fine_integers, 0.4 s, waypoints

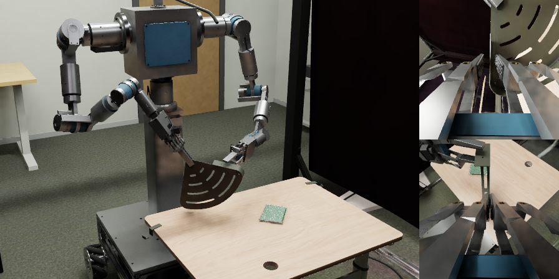R 414 -61 239, 33 48 -81, 75 -66 -8, 2. L 479 59 231, 53 -85 -2, -16 -8 -98, 24. Camera 1914 -770 933, -83 44 -34, 47 88 0
41378,-6057,23928,-24878,-10941,-7506,185,47913,5856,23122,-7537,19308,-19961,2414

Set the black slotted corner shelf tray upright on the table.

41418,-6048,23957,-24869,-10970,-7532,0,47938,5885,23177,-7538,19308,-19961,0
